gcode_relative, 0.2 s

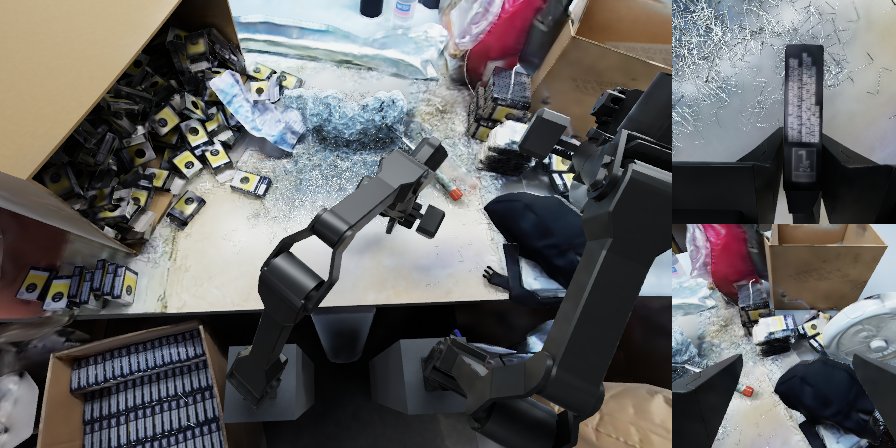R 298 -357 345, 69 -42 -59, -52 -86 0, 85. L 328 -120 62, 17 -12 -98, -53 -85 1, 17. Camera -15 33 770, 42 -2 -91, -4 -100 1

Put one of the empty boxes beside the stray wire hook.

T2 G91 G1 X-22.0 Y-18.4 Z-5.7 A0.5 B-0.8 C7.1 S15.2
